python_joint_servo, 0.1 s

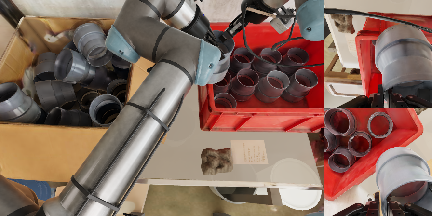R joints 92 -76 66 -91 -71 -48, 627 -63 422, 18 33 -93, -79 61 7, 12. L joints 60 -80 79 -111 -126 49, 543 -37 435, -2 -67 -75, 100 5 -6, 9. Camera 169 111 890, 40 3 -91, 3 -100 -2
right.servo_j([1.599, -1.330, 1.151, -1.586, -1.239, -0.833])
right.gripper.move(0.012)
left.servo_j([1.051, -1.404, 1.379, -1.944, -2.196, 0.854])
left.gripper.move(0.009)

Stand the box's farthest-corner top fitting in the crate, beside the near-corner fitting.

right.servo_j([1.602, -1.331, 1.154, -1.591, -1.246, -0.832])
right.gripper.move(0.000)
left.servo_j([1.051, -1.404, 1.379, -1.945, -2.196, 0.854])
left.gripper.move(0.000)
